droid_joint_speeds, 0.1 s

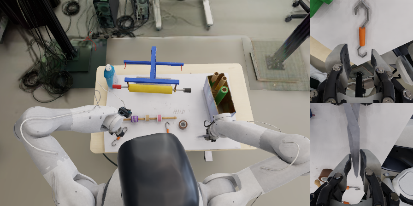R joints 52 -36 -87 -122 138 31 -27, 310 -317 41, 8 5 -100, -98 -17 -8, 14. L joints -23 -56 51 -115 -30 22 -41, 325 185 63, 0 -1 -100, -57 -82 1, 34. Camera 8 -3 1213, 40 -1 -92, -2 -100 1

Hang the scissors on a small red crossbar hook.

[-0.12, 0.33, 0.01, -0.69, -1.07, -0.68, 0.17, 1.00, 0.00, 0.00, 0.00, 0.00, 0.00, 0.00, 0.00, 0.73]
